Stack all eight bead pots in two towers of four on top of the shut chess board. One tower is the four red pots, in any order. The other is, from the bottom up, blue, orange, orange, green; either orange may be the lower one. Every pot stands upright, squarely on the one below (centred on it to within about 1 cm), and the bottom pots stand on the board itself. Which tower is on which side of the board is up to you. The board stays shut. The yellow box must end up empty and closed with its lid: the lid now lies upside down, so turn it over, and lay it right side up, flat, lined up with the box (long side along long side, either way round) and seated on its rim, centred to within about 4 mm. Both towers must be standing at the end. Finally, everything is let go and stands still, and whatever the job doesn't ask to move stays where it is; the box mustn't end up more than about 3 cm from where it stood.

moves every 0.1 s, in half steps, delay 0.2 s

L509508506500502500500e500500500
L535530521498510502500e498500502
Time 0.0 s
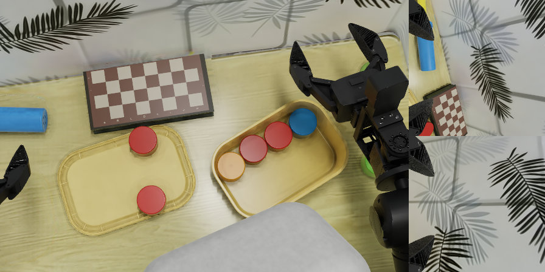C578 R546727338470530590595500532093e582714196 L416725293514559579599498484093e437714177

L575560536493520503500e493500505
L612586545491528503500e489500504
L645602540493534503500e489498502
L664612526493536503500e492498501
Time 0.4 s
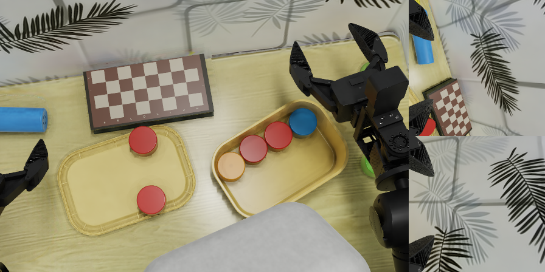C578 R546727338470530590595500532093e582714196 L428735299521562576596501473093e436714177

L673614501492534501500e492498499
L661604484492530501500e492498499
L631584473492524501500e492498499
L584552476494516499500e494498499
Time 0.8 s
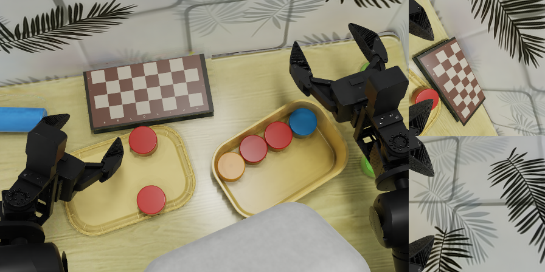C578 R546727338470530590595500532093e582714196 L459755303535565568588502453093e435713178

L535520488498508500500e498500500
L509504497
hold
hold
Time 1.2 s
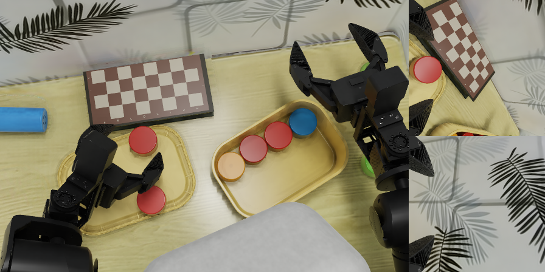C578 R546727338470530590595500532093e582714196 L469762300540566564585500447093e434713177

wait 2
R477508480497490495500 L502508500500500500488
R456516462493482493500 L502516500500500500488
R448520452493478493500e560480495 L500522500500500500490
R446520452494478491500e565478500 L500522500500500500487
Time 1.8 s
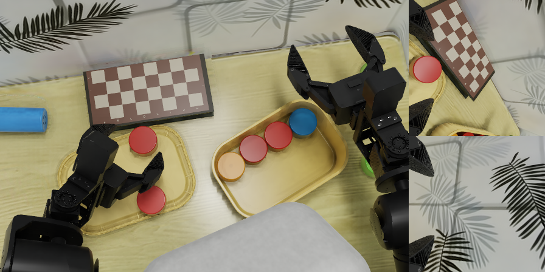C578 R542729335465533588593499537093e586713196 L470763300540566564585500447085e434713177

R446524450492476488495 L500522498498500500490
R444520451493478493500 L502522498498500500493e487496502
R448520452493478493494 L502520498e486496501
R444522449492478490500 L498520500
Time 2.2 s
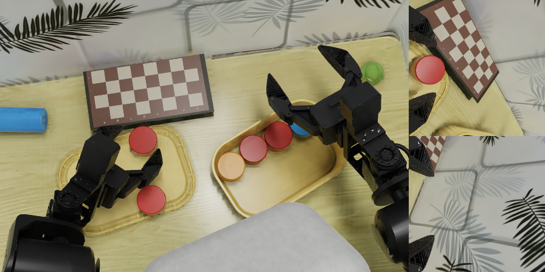C578 R532733326454539580586495551090e595710196 L470767300540566564585500447073e434713177

R448520452494478491500 L498520500
R443516453495478493500 L500520500
R446520452494478491500 L500520500
R446516452494476491500e523496531 L500518500
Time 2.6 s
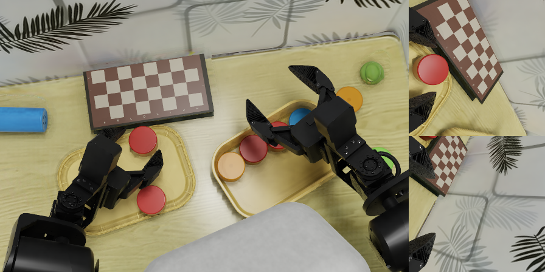C578 R521737316446547570577493564086e599708198 L470771300540566563585500447072e433713177

R445514454494476491495 L500512500500500500467
R444516451493478493495 L502504500500500498467e487498502
R443514453493478493500 L502500502500498498474e486496501
R445518454494478491500 L498502502500500502487
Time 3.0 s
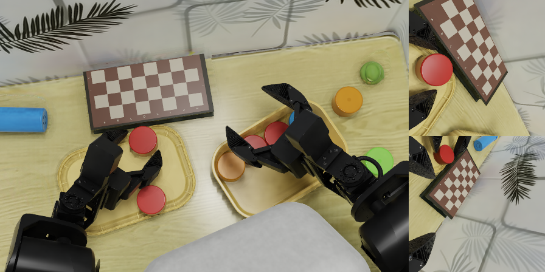C578 R511741306439554558565492576083e603708204 L470773300540566564585500447053e433713178

R445514454496476491500 L500500500500500502487
R446516452493476493500 L498500500500500500487
R447516454493478493500 L500478500
R445516454496478491500 L500456502
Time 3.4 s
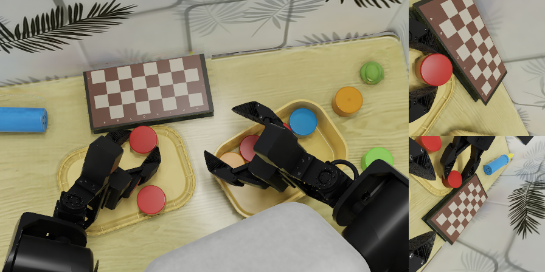C578 R500746296434561545552493585082e602709212 L470773300540566564585500447053e431712178

R445518454496478491500 L499444504
R445518454493476493493 L494446521502494500490
R445518454493476493493 L491448539502490500490
R447516456494478491495 L493448548502490500490
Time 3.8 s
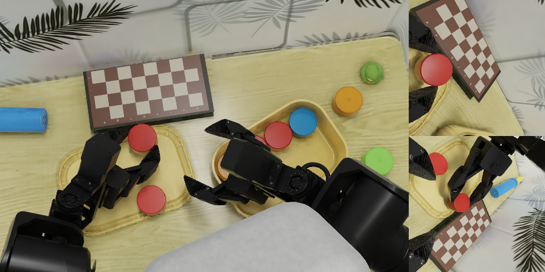C578 R490750286432566531537495593081e599711221 L469765300539567563585499448053e431713180

R445518454494478491500 L489458559502486500490
R445516456495478493500 L490468567504484501490
R453518459495480493500 L493476564502486500490
R468512474497486495500 L496486542500490500490e503506541
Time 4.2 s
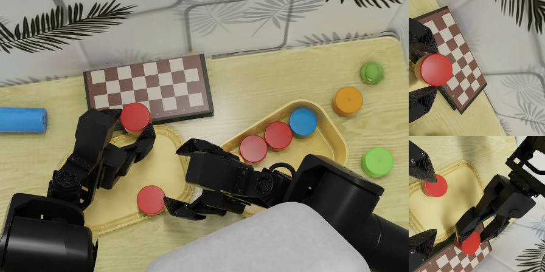C578 R480754277433572517523497597076e593713230 L467758311532566568590500457053e434716188

R480518484498492498500 L497502530502494500490e496502524
R488526488498494498500 L494516521500496500490
R490528488 L495520517500494500490
R489522492498496498500 L497512518
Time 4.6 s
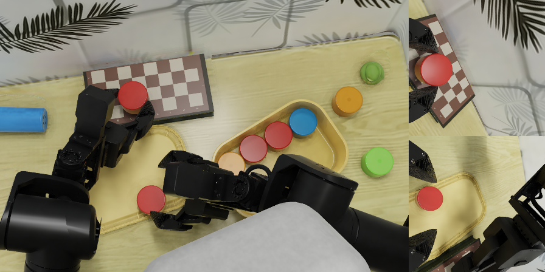C578 R475758272433574511515499599076e589713235 L466758318529566569592500462053e436717195

R491520492 L498512512e490498510
R493514495 L498510512500498500490e486498510
R495512495500498500500 L496508509
R495512495 L499506508500498502490
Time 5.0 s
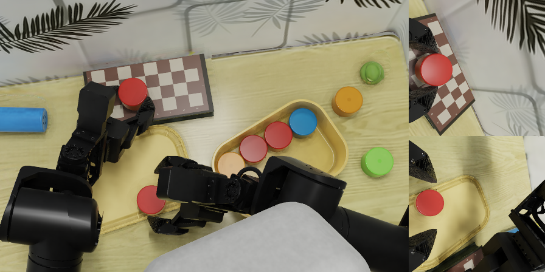C578 R473761271434575509514500599076e589713235 L466760320527566570593500464053e437718196

R495512495498498498500 L499506508
R497512495 L501506508500498500490
R494508497 L499504508
R498504498 L499500506e483496505
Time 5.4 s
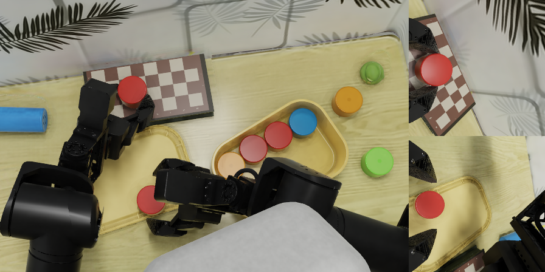C578 R472763270434575508513500599076e588713235 L465762322526566570594500465053e436718197

L497498504e483496503
L496498501
hold
hold
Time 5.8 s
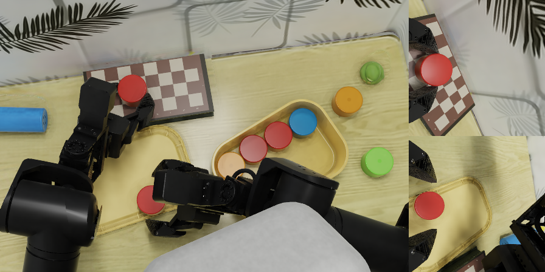C578 R472764270435575508512500599076e588714235 L465762322526566570594500466053e435717198

hold
L500508500
L500516502
L498520498
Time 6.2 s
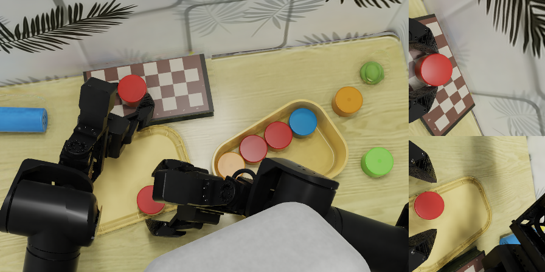C578 R472764270435575508512500599076e588714235 L465762323526566571594500466053e435717198

L499516496
L498508498500500502514
L498506498500500502513e488498500
L498504498500500500511e488498500
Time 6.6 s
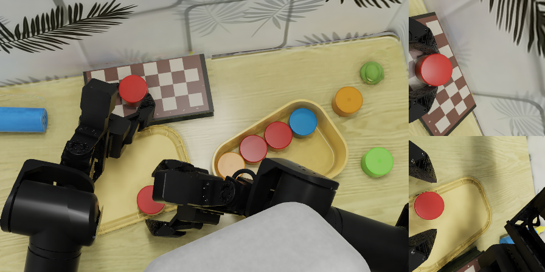C578 R472764270435575508512500599076e588714235 L465764323526566571594500465054e435717198

L496502499500500500505
hold
hold
hold
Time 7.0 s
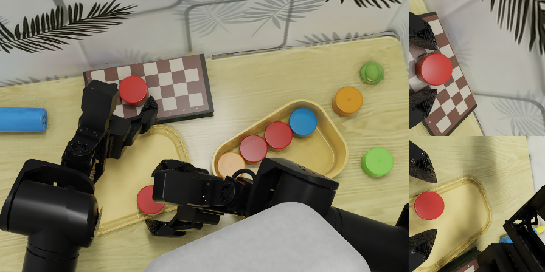C578 R472764270435575508512500599076e588714235 L465765322526566571594500465065e434717198

hold
L500478500
L500456500
L501436506
L499434504
L501458504
L501480504
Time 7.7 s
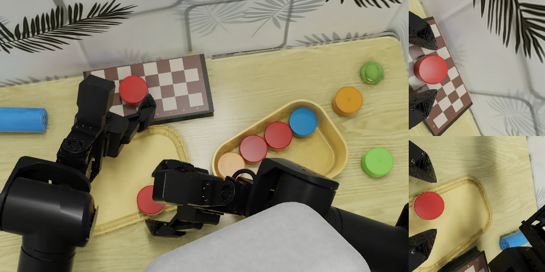C578 R472764270435575508512500599076e588714235 L465756322526567570594500466065e433717199

hold
hold
hold
hold
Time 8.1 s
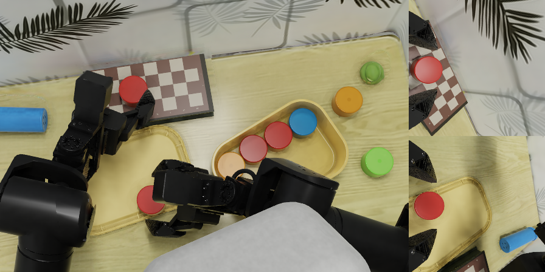C578 R472764270435575508512500599076e588714235 L465754322526566571594500466065e433717200

R502516500 L489492492
R502532498 L475488483
R509542497 L462484473502500500500
R506536499 L457484468
R504532501 L459484470502498500500
R504532501 L462484475504498501500
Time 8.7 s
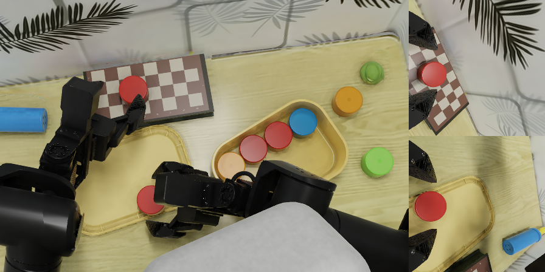C578 R472770270434575508512500599076e589714234 L459750318526565571594500465065e430716196

R504520499500498498464 L468484476
R506510499500498498464 L466486476
R504502501500500500472 L462484473502500498500
R504502503500500500488 L457482468
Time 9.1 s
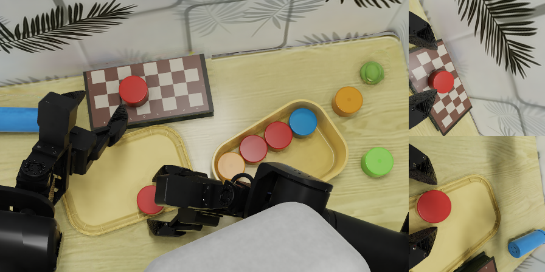C578 R472773270434575508512500599053e589714234 L453747313526564572594500466065e427714189

R504472503500500500488 L459484470
R503442505498500500488 L463484477502500500500
R495446507 L479492484e486486475
R491452529502502502490 L479494484
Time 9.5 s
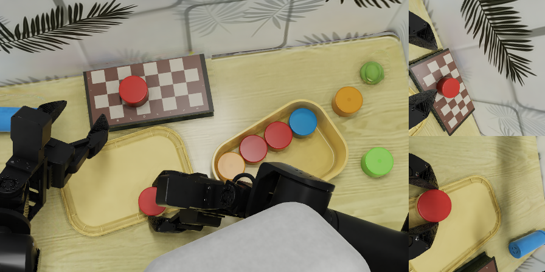C578 R473769269435576507512501599053e588713235 L446743308527562573594499465065e424711183

R493454541500504500490 L477490484502500500500
R489452547 L478490486
R488466553502506502490 L477492482
R489476563500508500490 L473488479502500500500
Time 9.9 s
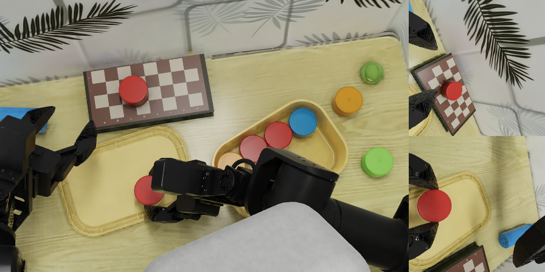C578 R472760276435575508513500599053e585713239 L441742305527562574594500466065e422709178

R488476569502508500490 L469486480
R489476571502506500490 L473488481
R489478571500506500490 L477488484502500500500
R489476571500508500490 L479490484
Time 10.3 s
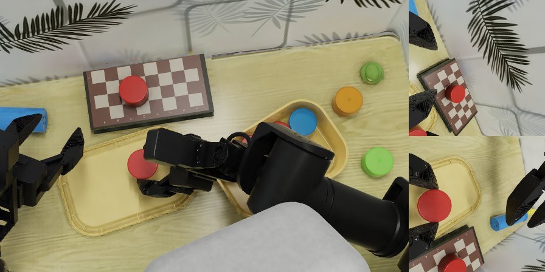C578 R469756287435575511518500598053e580712245 L437739301527561574594500466065e421707174

R490476569500508500490 L477492482
R489476571500508500490 L477490482502500498500
R490478569502508500490 L479490484
R490478569502506500490 L475492481
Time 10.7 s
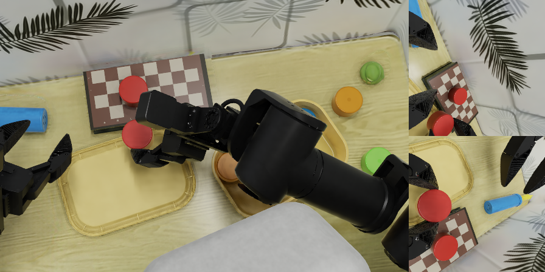C578 R467752301436576515523500597053e575710253 L432736298528560575594500466065e420704170

R488478565500506500490e484474544 L473488481
R491478561500506502490e486474542 L473488483502500500500
R494482546 L482492487
R496502532500504500490 L486496487
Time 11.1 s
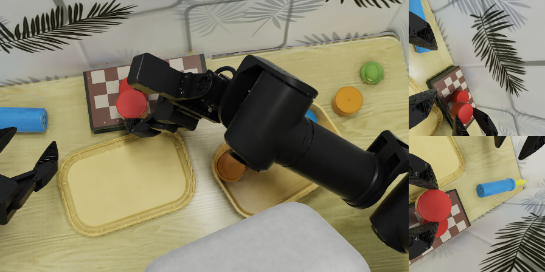C578 R465748313436575517527500596053e570707259 L428734295528559576594500465065e420702166

R494512523 L490496490
R498518520 L489494492
R499514516500502500490 L493496495
R498512512 L495498495
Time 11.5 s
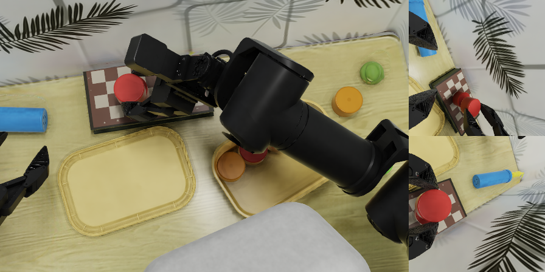C578 R464750318437575519528500596053e569705262 L425733293528559576594500466065e420701164

R496508511e508490514 L497498495
R498508510e509488516 L497498495502500500500
R504508513502502498490 L496496497
R502510511 L495500495
